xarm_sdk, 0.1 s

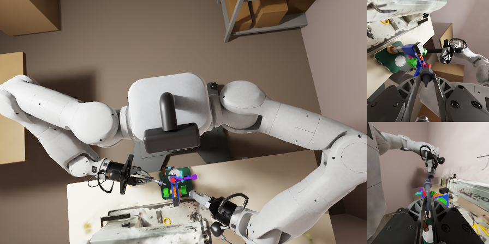R 186 -113 231, 34 94 -2, 94 -34 -7, 7. L 257 38 258, -42 -70 -57, -34 -47 82, 28. Camera 113 18 1047, -16 2 -99, 14 99 0
right.set_servo_cartesian([185.7, -112.8, 230.6, -107.6, -85.9, -2.5])
right.set_gripper_position(77)
left.set_servo_cartesian([257.4, 37.6, 258.3, 125.0, -2.2, -32.7])
left.set_gripper_position(288)

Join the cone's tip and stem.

right.set_gripper_position(0)
left.set_servo_cartesian([232.1, -3.0, 272.8, 120.8, 4.7, -29.3])
left.set_gripper_position(0)
